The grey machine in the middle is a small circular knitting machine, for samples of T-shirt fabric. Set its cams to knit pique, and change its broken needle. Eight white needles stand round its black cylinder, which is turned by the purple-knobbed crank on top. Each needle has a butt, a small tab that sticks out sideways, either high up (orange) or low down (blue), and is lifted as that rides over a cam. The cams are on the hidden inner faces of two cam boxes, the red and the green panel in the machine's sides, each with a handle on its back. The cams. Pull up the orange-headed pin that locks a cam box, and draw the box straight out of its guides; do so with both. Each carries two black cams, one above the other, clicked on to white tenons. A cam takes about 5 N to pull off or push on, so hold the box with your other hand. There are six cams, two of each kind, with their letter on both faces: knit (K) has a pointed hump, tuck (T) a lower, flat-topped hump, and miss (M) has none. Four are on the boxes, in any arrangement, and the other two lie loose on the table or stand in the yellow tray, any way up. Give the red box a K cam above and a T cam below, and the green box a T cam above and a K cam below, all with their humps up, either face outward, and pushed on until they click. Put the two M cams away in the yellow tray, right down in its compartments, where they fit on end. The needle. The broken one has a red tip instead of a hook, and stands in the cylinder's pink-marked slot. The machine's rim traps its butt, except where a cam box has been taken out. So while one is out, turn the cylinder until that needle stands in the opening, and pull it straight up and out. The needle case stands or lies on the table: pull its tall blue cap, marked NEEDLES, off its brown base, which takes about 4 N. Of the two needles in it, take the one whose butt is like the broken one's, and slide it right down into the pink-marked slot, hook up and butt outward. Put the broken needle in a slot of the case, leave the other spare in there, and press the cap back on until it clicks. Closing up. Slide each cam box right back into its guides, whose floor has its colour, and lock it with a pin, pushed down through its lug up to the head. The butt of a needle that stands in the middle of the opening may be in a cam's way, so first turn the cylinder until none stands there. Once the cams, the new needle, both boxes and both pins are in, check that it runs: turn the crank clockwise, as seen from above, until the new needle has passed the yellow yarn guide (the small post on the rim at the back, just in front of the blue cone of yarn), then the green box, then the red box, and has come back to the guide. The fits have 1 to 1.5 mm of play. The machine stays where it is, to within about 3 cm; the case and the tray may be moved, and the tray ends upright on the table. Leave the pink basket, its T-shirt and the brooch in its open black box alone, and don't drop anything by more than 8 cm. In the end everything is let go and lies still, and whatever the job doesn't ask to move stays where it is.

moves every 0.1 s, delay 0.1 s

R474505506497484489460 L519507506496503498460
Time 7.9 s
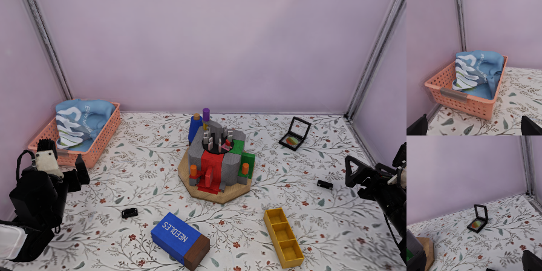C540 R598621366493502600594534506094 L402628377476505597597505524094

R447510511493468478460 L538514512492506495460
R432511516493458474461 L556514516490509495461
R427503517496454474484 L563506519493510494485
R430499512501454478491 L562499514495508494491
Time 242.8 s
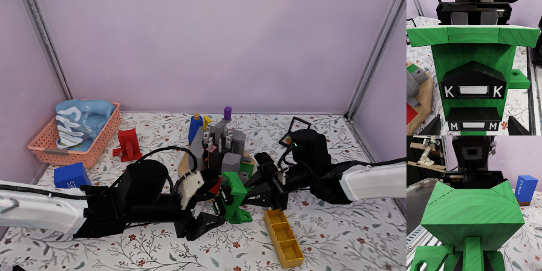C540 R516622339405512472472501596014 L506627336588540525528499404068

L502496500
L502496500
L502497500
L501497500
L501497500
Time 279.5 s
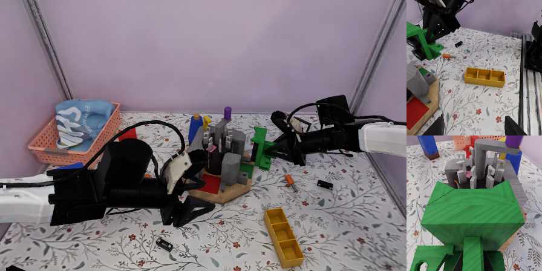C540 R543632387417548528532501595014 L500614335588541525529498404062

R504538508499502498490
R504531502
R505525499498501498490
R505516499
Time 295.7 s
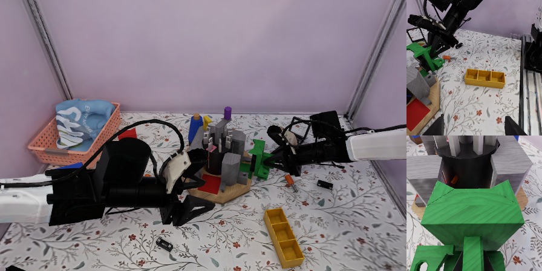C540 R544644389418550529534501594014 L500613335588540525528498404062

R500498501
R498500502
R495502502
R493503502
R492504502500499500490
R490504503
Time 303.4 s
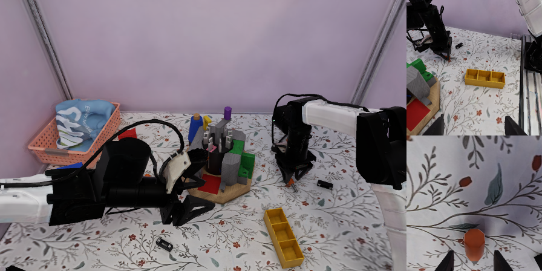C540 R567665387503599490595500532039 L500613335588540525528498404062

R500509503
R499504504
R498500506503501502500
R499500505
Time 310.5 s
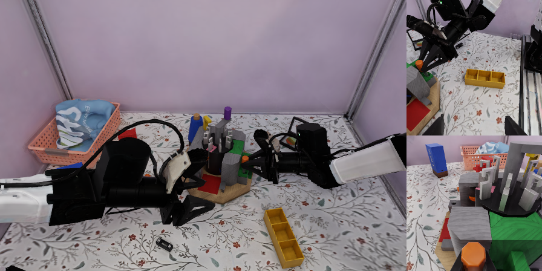C540 R526638381407527527528498596017 L500613335588540525528498404062

R501504499
R501504499
R501503500
R501503500
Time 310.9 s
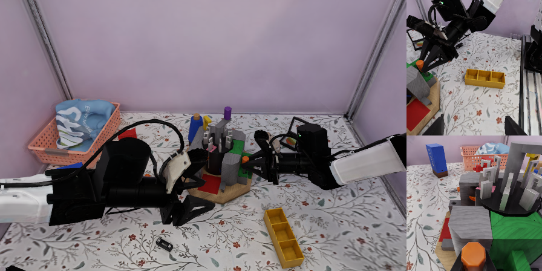C540 R526638381407526527528498596017 L500613335588540525528498404062

R501503500
R501503500
R501503500
R501503500
R501503499
R501503499
R501503499
R501503499
R501503499
R500503499
R500503499
R500502499
R500502499
R500502499
R500500498498500499490
R500497497497500498490
R501493496495500497490
R501485495495499497490
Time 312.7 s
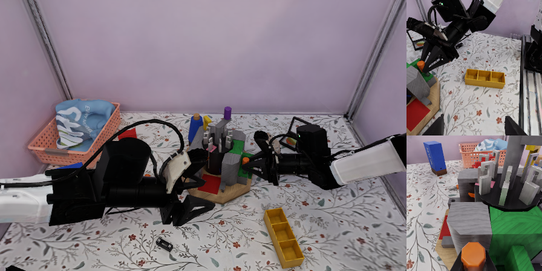C540 R527640381409531528530502595017 L500613335588540525528498404062

R499462499502498501490
R499446503508498504490
R497452503511496506490
R494460504512495507490
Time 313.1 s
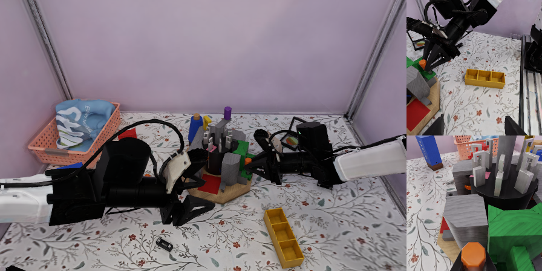C540 R528638381411535529533506594017 L500613335588540525528498404062

R493476503511495506490
R493487502509495505490
R493486502509496505490
R494486502509496505490
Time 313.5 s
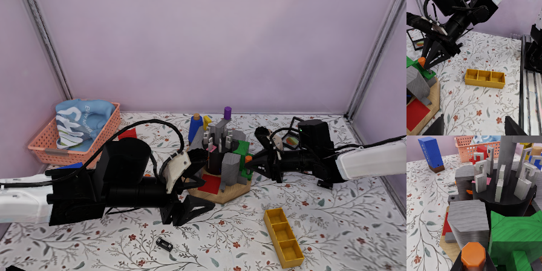C540 R528638381411535529533506594017 L500613335588540525528498404062

R494482503509496505490
R494482503509496505490
R494482503509496505490
R494482503509496505490
R494482503509496505490
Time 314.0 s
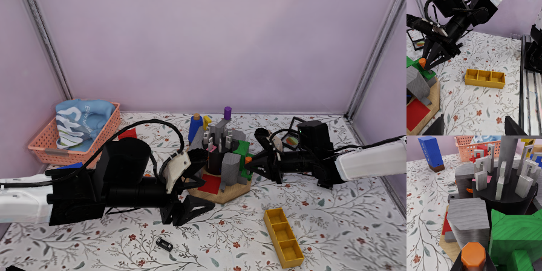C540 R528638381410534528532505595017 L500613335588540525528498404062

R495484503508497504490
R496487503506498503490
R498491503505499502490
R499494503503500501490
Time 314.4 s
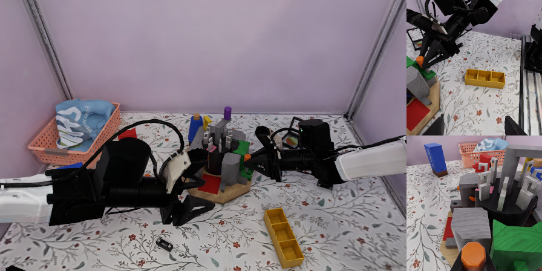C540 R527635381409530527529501596017 L501613335588540525528498404062

R499496503
R499498502
R500499502
R500499502
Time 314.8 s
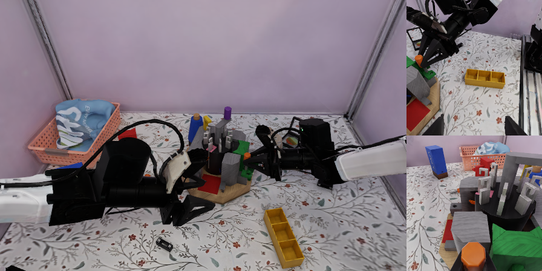C540 R527634381408529528529500596017 L501613335588540525528498404062

R500499502
R500499502
hold
hold
hold
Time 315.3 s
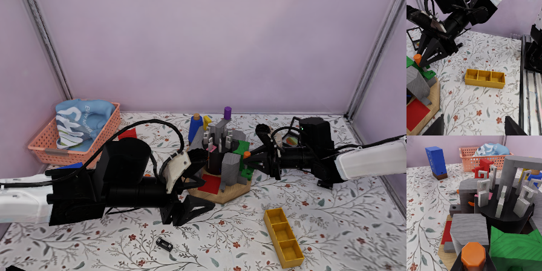C540 R527633381408528528529499596017 L501613335588540525528498404062

R501502500
R501502500
R501502500
hold
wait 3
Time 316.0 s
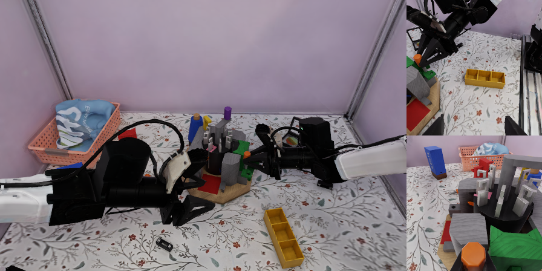C540 R527634381408529528529500596017 L501613335588540525528498404062

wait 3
R499500500502499502490
R498499501504498503490
R498504500503498503490
R498509498502498503490
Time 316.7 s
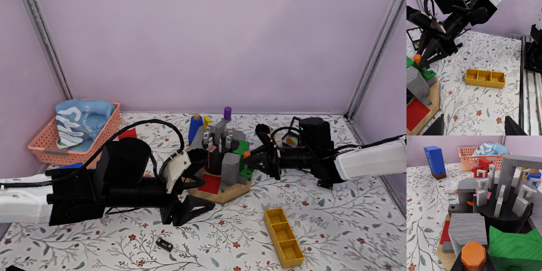C540 R527634382408528529529499596017 L501613335588540525528498404062

R498510496
R499510495
R500511494499499501490
R500512494
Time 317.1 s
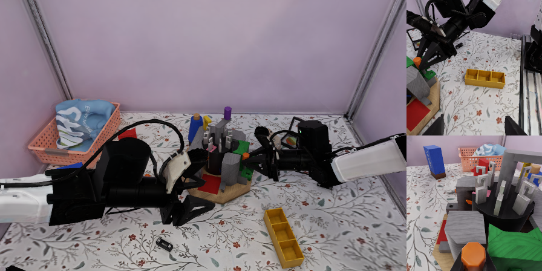C540 R526636382408527528529497596017 L501613335588540525528498404062

R501510494
R501508495
R501506496
R501505496
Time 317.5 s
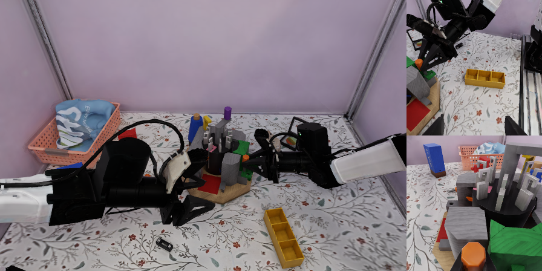C540 R526637382408527528529498596017 L501613335588540525528498404062

R501505496
R500505496
R500504496
R500504497
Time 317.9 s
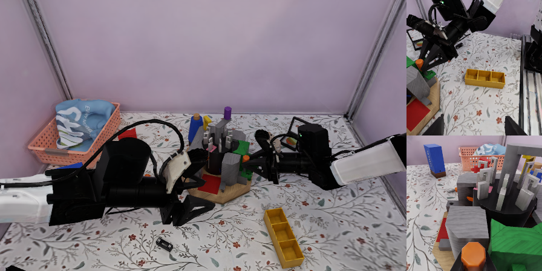C540 R526638382408526529529497596017 L501613335588540525528498404062

R500504497497499500490
R500504497497499499490
R500504497497499499490
R500504498
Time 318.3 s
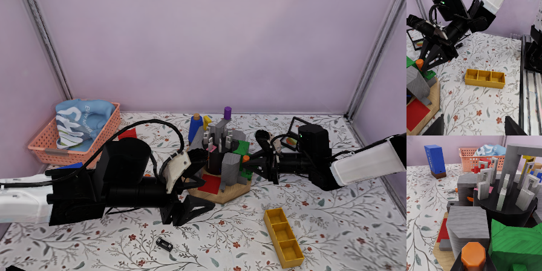C540 R526638382408525528529497596017 L501613335588540525528498404062

R501504498
R501503498
R500503498
R500503499
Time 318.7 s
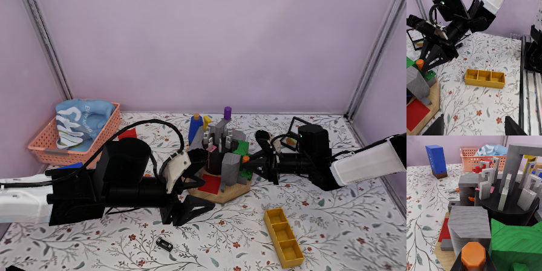C540 R526638381407525528528498596017 L501613335588540525528498404062

R501503499
R501503499
R501503499
R500503499
R499503499500500500508
R498502500501501501500
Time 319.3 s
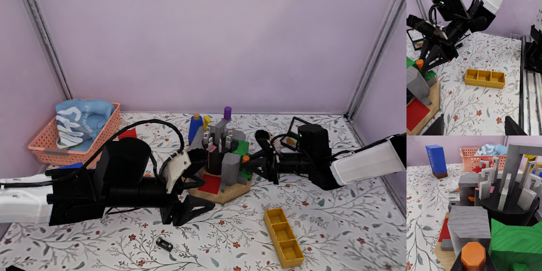C540 R526638381407526527528498596017 L501613335588540525528498404062

R498506499
R498510499
R498515499
R499518499
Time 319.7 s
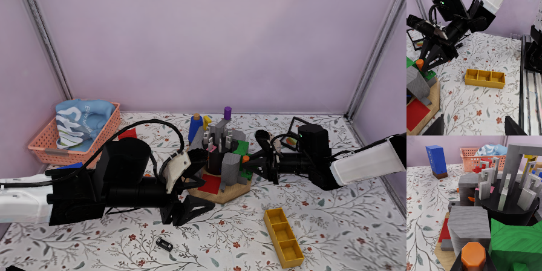C540 R526638381407524527528498596018 L501613335588540525528498404062

R499519499
R501522499
R502525499497503498500
R503528499495503497500
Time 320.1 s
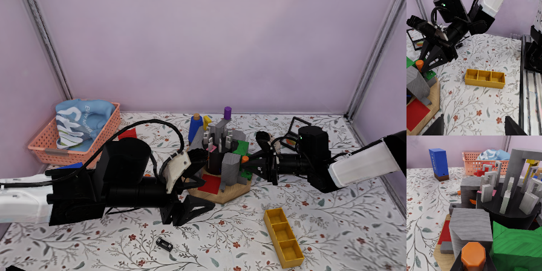C540 R525637381406521526526495596018 L501613335588540525528498404062

R504531499494503497500
R505532498493504496500
R505531498493504496500
R505531499492505495500
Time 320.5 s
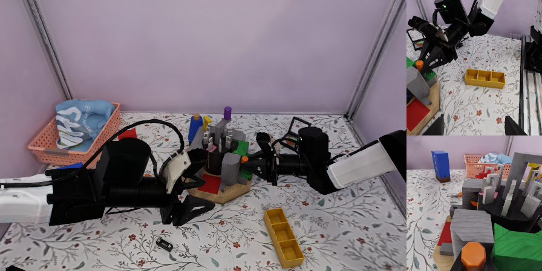C540 R525637381405519526525493597018 L501613335588540525528498404062

R505531499492505495500
R505531499492505495500
R505531499492505495500
R505531499492505495500
R505531499492505495500
R505531499491505495500
R505527498492504495490
R504523498493503496490
R503518498494503496490
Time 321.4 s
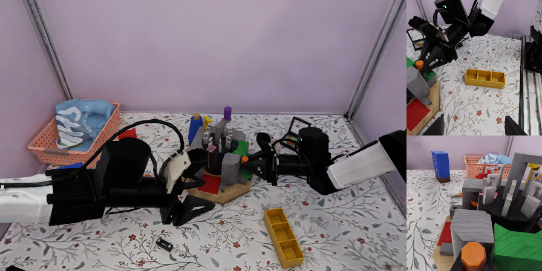C540 R525637381405519526525493597017 L501613335588540525528498404062

R502514498495502497490
R501510498495502497490
R499505497496501498490
R499501497497501498490
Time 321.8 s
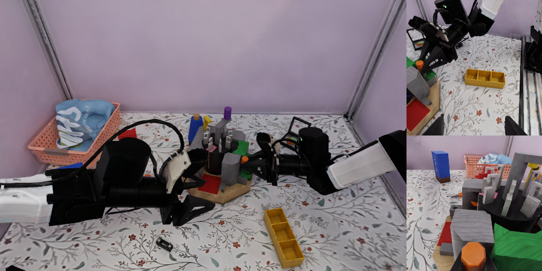C540 R525637381405519526525493597017 L501613335588540525528498404062

R498497497498500499490
R500499496495501497490
R501501496492502495490
R503495496491503494490
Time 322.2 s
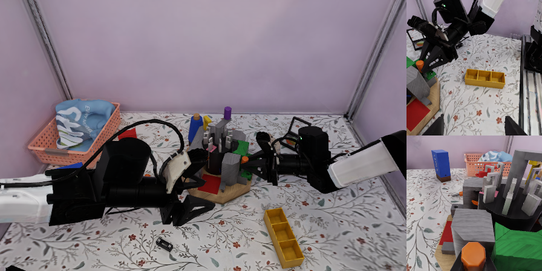C540 R525638381406522525525497597017 L501613335588540525528498404062

R505488498491504494490
R503474503498504497490
R501459510507504500490
R499465512511504502490
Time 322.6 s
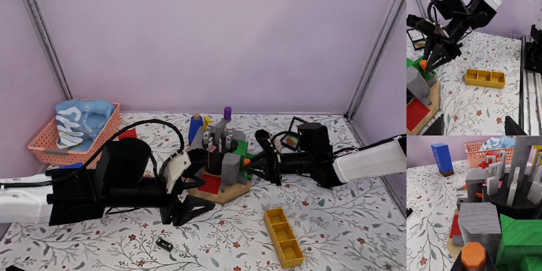C540 R527638378407530522526508596017 L501613335588540525528498404062

R498469515515503504490
R498479513514503504490
R498487512512502504490
R498487512512502504490
